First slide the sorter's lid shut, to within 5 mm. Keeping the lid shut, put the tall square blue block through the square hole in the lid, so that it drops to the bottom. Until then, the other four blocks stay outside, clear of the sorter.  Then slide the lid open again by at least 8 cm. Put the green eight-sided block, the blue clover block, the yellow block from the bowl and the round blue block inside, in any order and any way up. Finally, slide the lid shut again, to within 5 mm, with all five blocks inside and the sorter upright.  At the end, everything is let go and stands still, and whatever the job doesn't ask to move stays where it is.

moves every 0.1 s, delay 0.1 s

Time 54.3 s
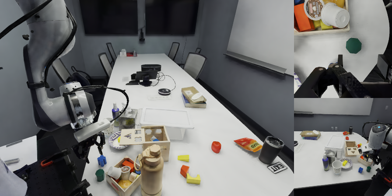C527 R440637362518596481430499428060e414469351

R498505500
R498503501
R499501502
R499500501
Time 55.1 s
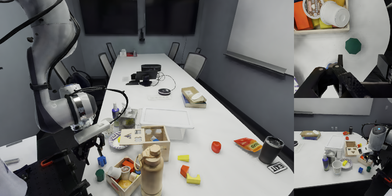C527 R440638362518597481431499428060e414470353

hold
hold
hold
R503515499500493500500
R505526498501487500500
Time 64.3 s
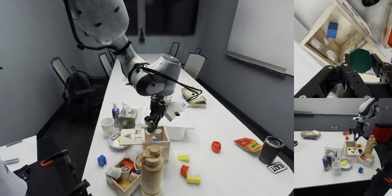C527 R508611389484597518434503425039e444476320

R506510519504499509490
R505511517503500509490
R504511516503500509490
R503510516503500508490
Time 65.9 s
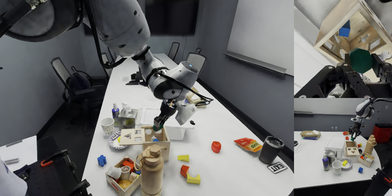C527 R514615395474594524434501425039e454486320

hold
hold
hold
hold
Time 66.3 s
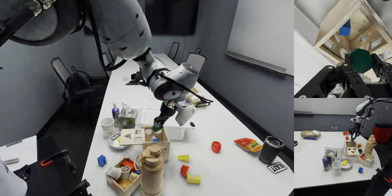C527 R514616396473593524434500425039e454487319

hold
hold
hold
hold
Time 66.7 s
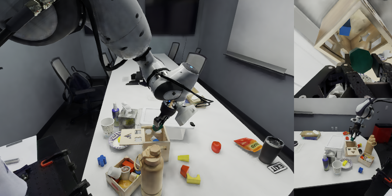C527 R514616396473593525433500425039e455488319

R497512502
R494524505
R490537509
R489548512
R490554512
R492554511499500497490
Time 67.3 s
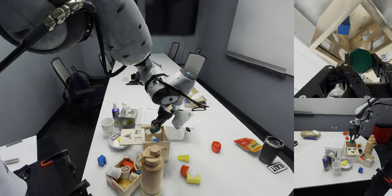C527 R510625399470592525433499426039e457492321

R497542507498500497490
R500536505498500496490
R503531505498499496490
R504529505499499496490
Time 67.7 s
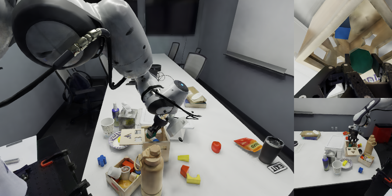C527 R506635401470592525433498426039e460498324

R504527505499499496490
R505526504499499496490
R506523503499499496490
R506521503499499495490
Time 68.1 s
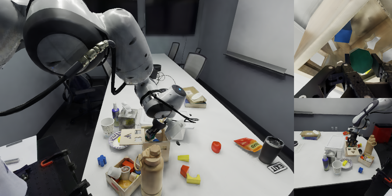C527 R505639402469592525433498426039e461501325

R507517502499499495490
R506516502498499495490
R506516501498499496490
R506518502498499496490
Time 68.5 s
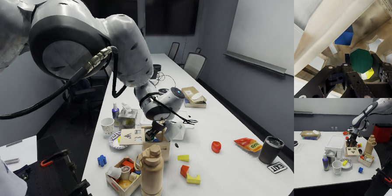C527 R504642403470592525433498426039e462503326

R506516501499499496490
R507514501499499496514
R508512500499499496510
R508510500499499495510
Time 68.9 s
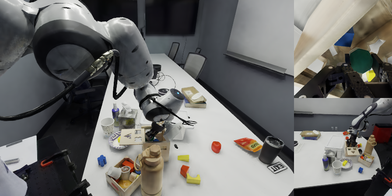C527 R504644404469592525433498426046e462504326

R508510499499499495500
R507510499498499496500
R505509499498499497500
R503506500
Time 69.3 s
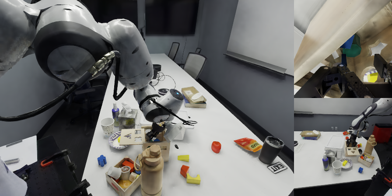C527 R505646403472593524433499425050e462504327

R502503501
hold
hold
hold
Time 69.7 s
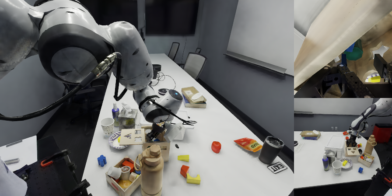C527 R506647404473593523434499425050e462505328

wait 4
R501492496
R501485493
R506472490
R509459488
R511445485498506501500
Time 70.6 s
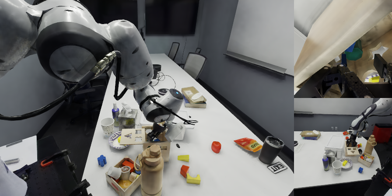C527 R508645403474594524433500426050e462504327

R510436483496512501500
R502436482493518501500
R491440482492521502500
R471455482490523503500
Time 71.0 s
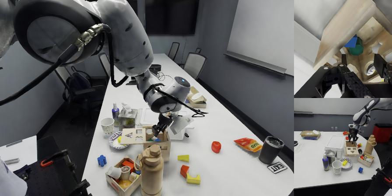C527 R516630400479595523424500435050e458495325

R456470480490525503500
R444485480489524502500
R439494481490523500500
R446497483492519500500
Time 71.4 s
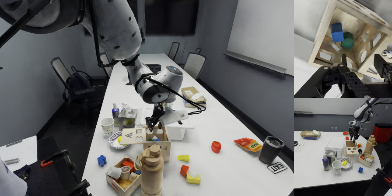C527 R506623397483597518410492457050e450483327

R446498482493519499500
R447497481493520499500
R453497482494518499500
R451497482493518499504
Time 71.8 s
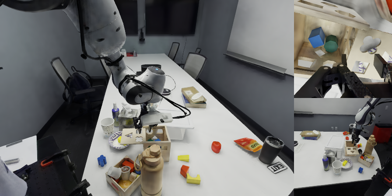C527 R494625395486598514404490472050e444478330

R449497483493519499500
R454496484493517499500
R451497484493518498500
R450497483493519498500
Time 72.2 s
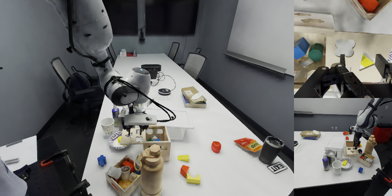C527 R480627392488599508401489491054e437473334

R455497483494518498500
R453497483494518498500
R452497482493519498500
R457497483494517499500
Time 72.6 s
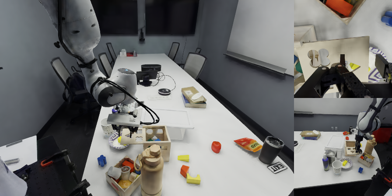C527 R469628390491599504401490508054e431471338

R454498483494517499500
R453500482494517498500
R454501481494517498500
R456504482493517498505
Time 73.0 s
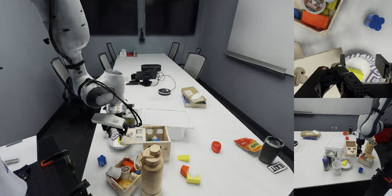C527 R457630388492600499403492525054e425469342

R462504483494516499505
R469504484495514499500
R475504485496512499500
R484502487497508499500
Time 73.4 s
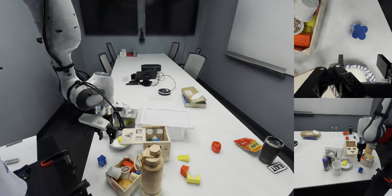C527 R446633385492599494409495541059e420468346

R488504489497508499500
R491505490497508499500
R491507490497508499500
R491509490497508500500
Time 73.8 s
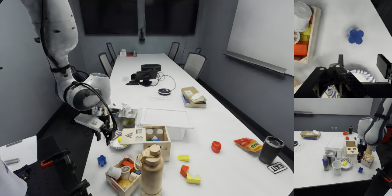C527 R444634384493599492412497547059e418469348

R491511491497508500500
R492512491497508500500
R493511492497507500500
R494508494498505500500
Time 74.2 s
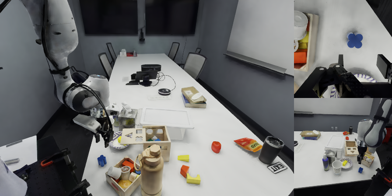C527 R442636383493599490415499553059e418470350

R496506496499504500500
R497504497
R498503496
R498503496
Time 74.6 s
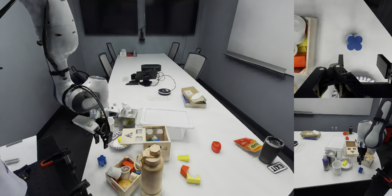C527 R441637383493599489416500555059e418470351

R498503496
R497503497
R497502497
R498501498
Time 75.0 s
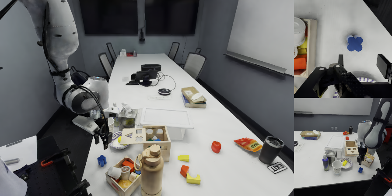C527 R441638382492599489417500556059e418471352

R499500498
hold
R500499499
hold
hold
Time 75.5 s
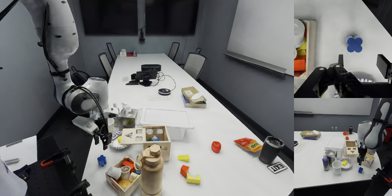C527 R441638382492599489418500557059e418471352

hold
hold
hold
hold
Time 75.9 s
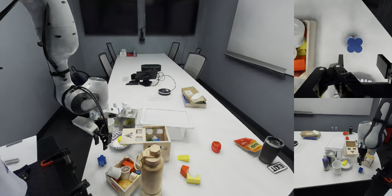C527 R441638382492599489417500556059e418471352

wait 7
R498513498
R497527496500501501500
R497531496
R496538496
R497539498
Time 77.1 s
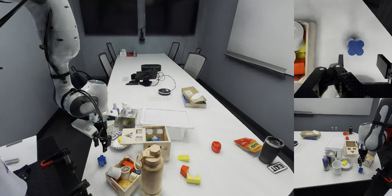C527 R440641380492599489418500557059e419473354

R498538501
R498535503
R498529505
R498525506
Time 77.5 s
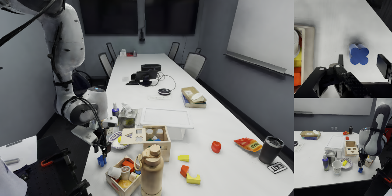C527 R440650378493599488418500557059e423480360

R498522506
R498520506
R498520505
R498520505
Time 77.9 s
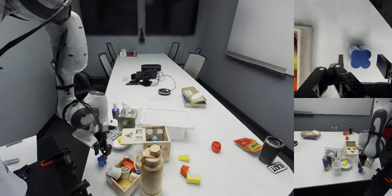C527 R439653378493599488417501556059e425483362

R498520504
R498518505
R498515505
R498512506
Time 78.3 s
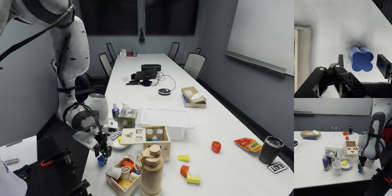C527 R440656378493599488417501556059e426486363

R497510506
R497509506
R498508504
R499507502
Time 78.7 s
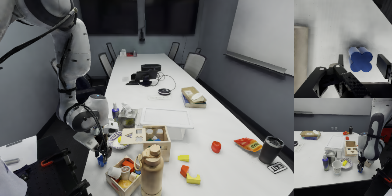C527 R439658379492599489418499557059e427487364

R500504501
hold
hold
R500498500
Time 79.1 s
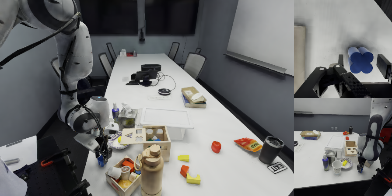C527 R439659380491599489418499557059e428489364

R500498500
R500498500
R500498500
R500498500
R500498500
R500498500
R500498500
R500498500
R500498500
R500498500
R500498500
R500498499
R499498499
R499499498
R499499498
R499499498
R499499498499500500460
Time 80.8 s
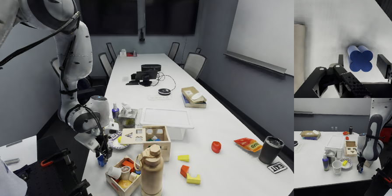C527 R439659380491599489418499557059e428489364

R499499498499500500460
R499499498499500500460
R500500498499500500460
R501500499499500500464
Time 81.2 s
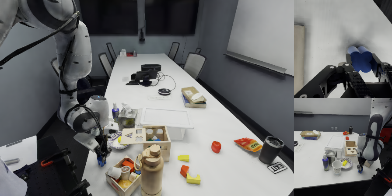C527 R438658380491599489417499556036e428488364

R501500499500501500464
R501500499500501500464
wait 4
R501484502
R503468504
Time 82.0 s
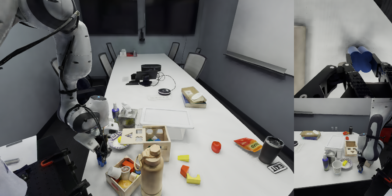C527 R439658380492599489418499557036e426486363

R504447506
R505431507499501500490
R510423508498502501490
R515420509498503501490
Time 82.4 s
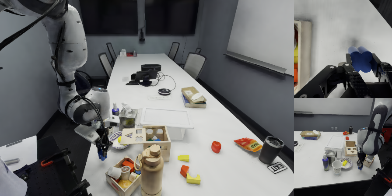C527 R442644382491599488418499557036e421476356

R527427512498503501490
R539436513498503501490
R546455513498503501490
R550472514
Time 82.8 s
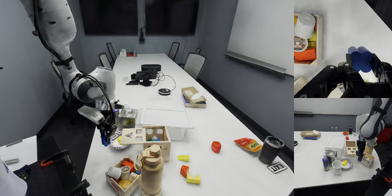C527 R450623386489599488421499561036e414465345

R552485513497500501490
R539496509497499501490
R541500510497499501490
R545504511497498501490
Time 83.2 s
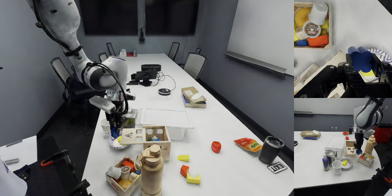C527 R460617388488599488423498563036e415464342

R552504513497498501490
R544506510497498501490
R546506511497499501490
R547507512497499501490
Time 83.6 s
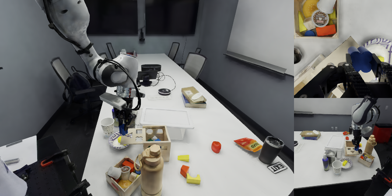C527 R470615391487598487423498564036e418466343

R553505514497499501490
R543507511497498500490
R546507511497499500490
R547507511496499501490
